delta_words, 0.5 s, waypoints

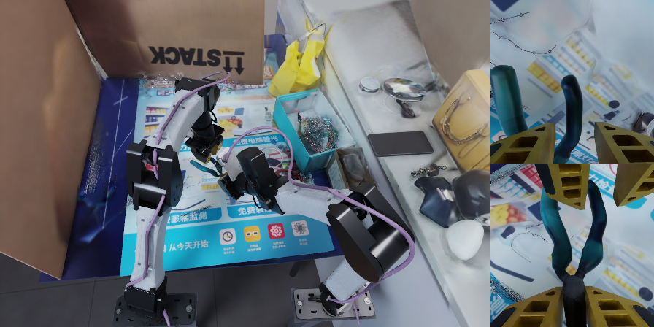R -52 742 445, -61 61 50, 64 1 77, 14. L -99 725 515, 9 99 -8, 57 2 82, 27. Camera 837, 1 83 56, 100 -1 0

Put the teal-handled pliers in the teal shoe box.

R right 11 up 15 tipaway 2 ccw 1 tipleft 1 close 14 L left 8 up 23 near 2 tipaway 9 cw 3 tipleft 13 open 1
